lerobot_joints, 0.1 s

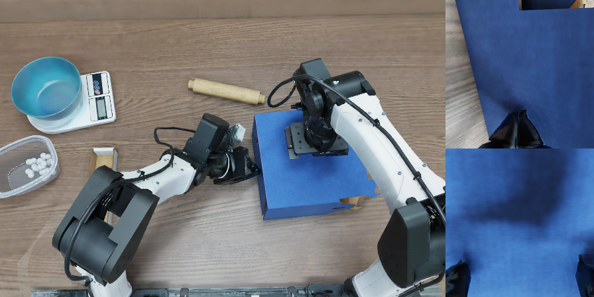R joints 18 101 83 -74 1 13, 301 -163 139, -2 0 -100, 6 -100 0, 69. L joints -31 109 52 2 39 -44, 291 -51 49, 5 -77 -64, -2 -64 77, 0. Camera 26 22 900, 36 0 -93, -2 -100 -1
{"right_j1.pos": 17.9, "right_j2.pos": 100.9, "right_j3.pos": 82.7, "right_j4.pos": -73.7, "right_j5.pos": 0.7, "right_j6.pos": 12.8, "right_grip.pos": 76, "left_j1.pos": -31.0, "left_j2.pos": 108.7, "left_j3.pos": 51.7, "left_j4.pos": 1.6, "left_j5.pos": 39.4, "left_j6.pos": -44.5, "left_grip.pos": 0}

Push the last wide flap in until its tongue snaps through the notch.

{"right_j1.pos": 18.0, "right_j2.pos": 101.6, "right_j3.pos": 81.1, "right_j4.pos": -73.5, "right_j5.pos": 0.6, "right_j6.pos": 12.9, "right_grip.pos": 76, "left_j1.pos": -34.1, "left_j2.pos": 110.8, "left_j3.pos": 54.1, "left_j4.pos": 7.2, "left_j5.pos": 40.0, "left_j6.pos": -48.4, "left_grip.pos": 0}
